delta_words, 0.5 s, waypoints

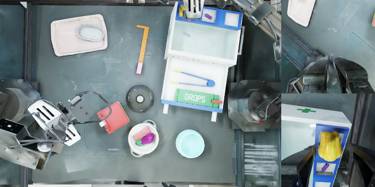R 180 702 334, 0 100 1, 1 -1 100, 55. L -222 640 -2, -10 87 48, 56 45 -70, 0. Camera 861, 3 100 6, 100 -3 0

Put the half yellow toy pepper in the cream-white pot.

R right 2 down 8 near 4 tipnear 1 open 1 L right 0
